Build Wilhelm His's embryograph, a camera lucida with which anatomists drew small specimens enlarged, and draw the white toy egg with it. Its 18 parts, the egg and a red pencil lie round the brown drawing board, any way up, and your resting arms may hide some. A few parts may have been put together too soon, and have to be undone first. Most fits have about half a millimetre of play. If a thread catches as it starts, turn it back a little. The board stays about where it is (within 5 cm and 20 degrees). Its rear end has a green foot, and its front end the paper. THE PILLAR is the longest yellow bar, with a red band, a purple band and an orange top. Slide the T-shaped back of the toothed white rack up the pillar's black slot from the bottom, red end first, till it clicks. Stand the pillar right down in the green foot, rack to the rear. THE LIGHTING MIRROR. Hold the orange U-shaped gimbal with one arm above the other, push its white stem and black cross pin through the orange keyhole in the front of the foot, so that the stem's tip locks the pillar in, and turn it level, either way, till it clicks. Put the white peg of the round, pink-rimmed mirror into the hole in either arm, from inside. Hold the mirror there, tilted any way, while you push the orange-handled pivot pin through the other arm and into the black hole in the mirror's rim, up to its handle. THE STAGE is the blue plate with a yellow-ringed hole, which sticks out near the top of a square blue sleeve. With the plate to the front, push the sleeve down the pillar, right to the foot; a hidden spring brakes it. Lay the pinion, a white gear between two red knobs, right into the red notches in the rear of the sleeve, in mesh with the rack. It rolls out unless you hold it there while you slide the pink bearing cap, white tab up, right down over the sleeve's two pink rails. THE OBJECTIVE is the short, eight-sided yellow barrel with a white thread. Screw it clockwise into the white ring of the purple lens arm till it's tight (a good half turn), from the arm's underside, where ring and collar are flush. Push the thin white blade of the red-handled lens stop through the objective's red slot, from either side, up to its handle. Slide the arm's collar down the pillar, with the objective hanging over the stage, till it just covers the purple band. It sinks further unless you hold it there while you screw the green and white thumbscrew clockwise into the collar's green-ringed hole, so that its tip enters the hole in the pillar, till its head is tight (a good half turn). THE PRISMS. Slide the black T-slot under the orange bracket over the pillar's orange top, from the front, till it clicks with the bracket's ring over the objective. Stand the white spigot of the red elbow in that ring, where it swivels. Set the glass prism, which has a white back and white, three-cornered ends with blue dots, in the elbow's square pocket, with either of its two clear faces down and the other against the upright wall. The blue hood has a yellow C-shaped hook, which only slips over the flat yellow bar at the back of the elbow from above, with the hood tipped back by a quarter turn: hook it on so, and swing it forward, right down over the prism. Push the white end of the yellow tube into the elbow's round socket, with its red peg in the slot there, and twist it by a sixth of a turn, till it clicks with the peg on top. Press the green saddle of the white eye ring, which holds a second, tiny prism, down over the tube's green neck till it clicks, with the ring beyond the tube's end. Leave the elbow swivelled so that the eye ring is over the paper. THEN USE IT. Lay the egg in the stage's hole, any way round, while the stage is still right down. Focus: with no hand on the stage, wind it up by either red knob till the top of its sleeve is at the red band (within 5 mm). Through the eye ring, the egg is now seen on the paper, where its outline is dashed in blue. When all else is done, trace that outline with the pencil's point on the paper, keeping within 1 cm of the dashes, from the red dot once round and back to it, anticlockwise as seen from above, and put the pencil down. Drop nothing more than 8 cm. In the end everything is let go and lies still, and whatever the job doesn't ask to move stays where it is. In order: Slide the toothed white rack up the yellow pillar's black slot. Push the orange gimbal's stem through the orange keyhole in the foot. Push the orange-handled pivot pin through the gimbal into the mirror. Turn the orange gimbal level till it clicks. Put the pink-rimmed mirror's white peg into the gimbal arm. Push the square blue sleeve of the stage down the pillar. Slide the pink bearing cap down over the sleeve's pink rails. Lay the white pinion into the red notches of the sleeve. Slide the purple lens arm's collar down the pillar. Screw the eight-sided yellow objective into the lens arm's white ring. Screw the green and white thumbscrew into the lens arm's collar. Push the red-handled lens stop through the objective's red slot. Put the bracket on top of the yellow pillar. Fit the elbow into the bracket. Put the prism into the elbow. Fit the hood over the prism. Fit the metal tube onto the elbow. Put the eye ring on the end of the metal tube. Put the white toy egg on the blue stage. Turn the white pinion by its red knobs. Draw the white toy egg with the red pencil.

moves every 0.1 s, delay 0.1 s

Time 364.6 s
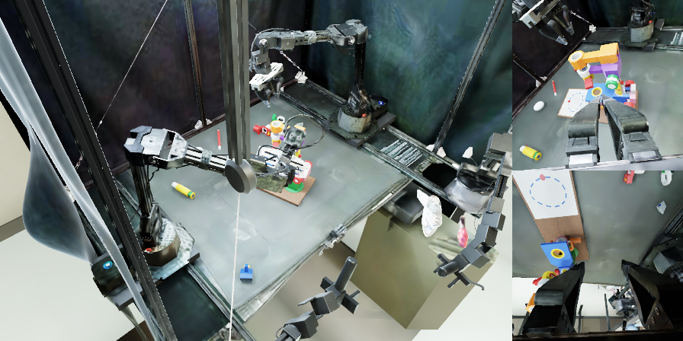C545 R513693534517598492558497582049 L520685463514534593593526476000

R477538541501505497500
R477538541501505497500
R479538542500505497500
R480539544500505497500
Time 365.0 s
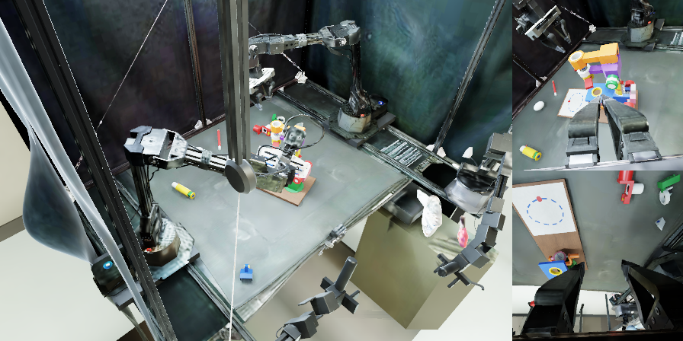C545 R506703543518598489558498581049 L520685463514534593593526476000

R482538544500505498500
R484539545500505498500
R486539545500505498500
R487539546500505497500
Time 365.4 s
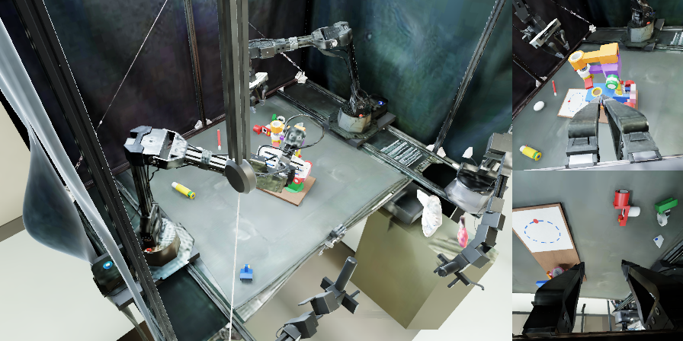C545 R501713552518598486560500580049 L520685463514534593593526476000

R490541545500504497500
R494540542500503498500
R497537537501503498500
R499530531501503497500
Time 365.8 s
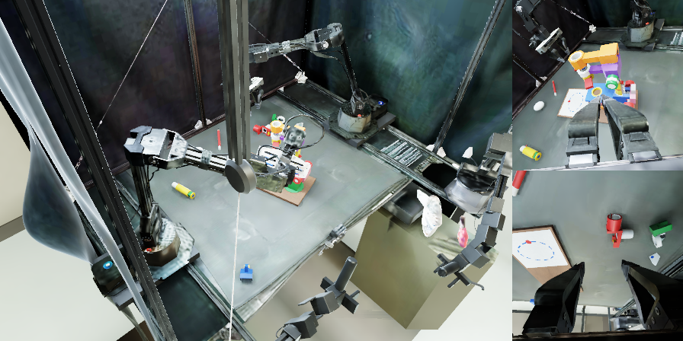C545 R497723561518597484560502580049 L520685463514534593593526476000

R501527525501503497500
R504526522501503497500
R506524520501503497500
R506522520501503497500
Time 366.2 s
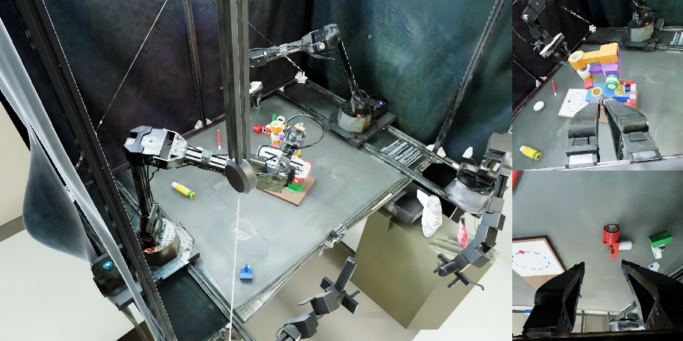C545 R497730564518597484560502580049 L520685463514534593593526476000

R505519519501503497500
R505519519501503497500
R505519519501503497500
R505519520501503497500
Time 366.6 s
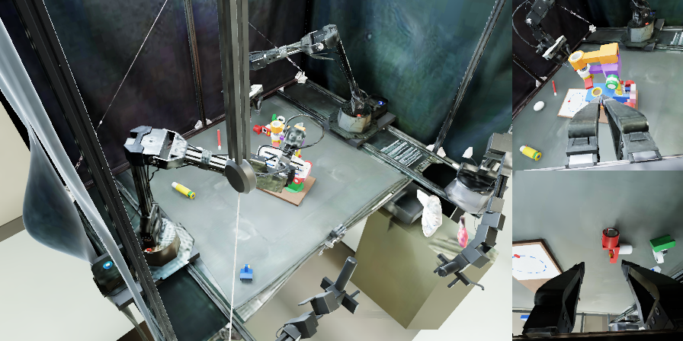C545 R497733564518597484560502580049 L520685463514534593593526476000

R505517519501503497500
R505514519501503497500
R504512519501503498500
R504510518501503498500
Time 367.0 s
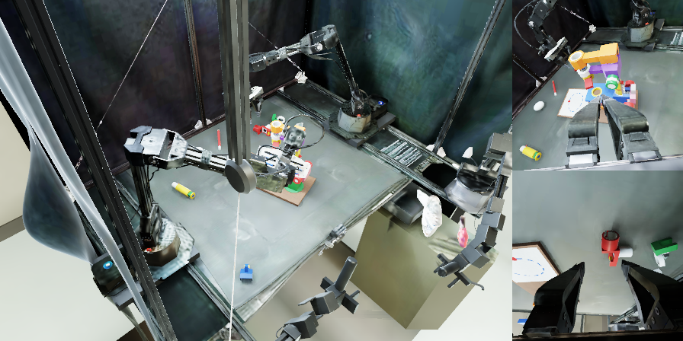C545 R497735564519597483560502580049 L520685463514534593593526476000

R504510519502503498500
R504509518502503497500
R504509518502503497500
R503506515501503498500
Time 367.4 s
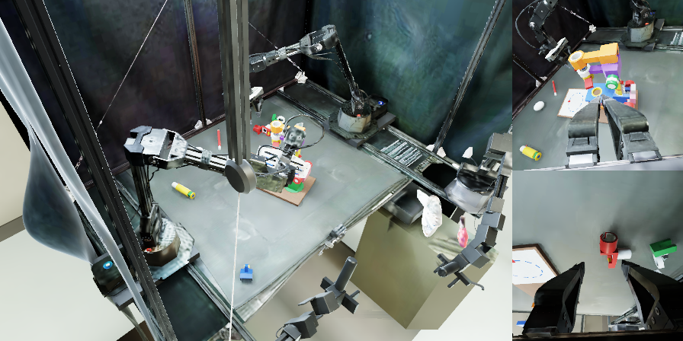C545 R498737566519597484560502580049 L520685463514534593593526476000

R502504509
R502503504
hold
hold
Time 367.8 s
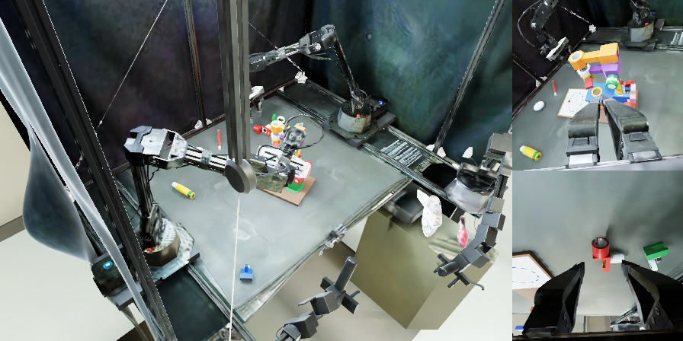C545 R498738569520597484562500578049 L520685463514534593593526476000

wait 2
R500509497500499500500
R501517495
R501514496
R501511496
